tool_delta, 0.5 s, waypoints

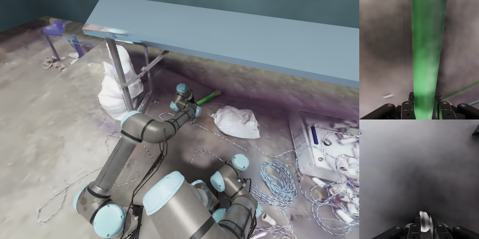R 294 960 276, -1 100 0, -87 -1 -50, 18. L 151 950 915, 40 87 30, -61 0 79, 31. Camera 979, 2 78 62, 100 -2 0

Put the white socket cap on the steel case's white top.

R525409428500500514483 L475500438513500522469
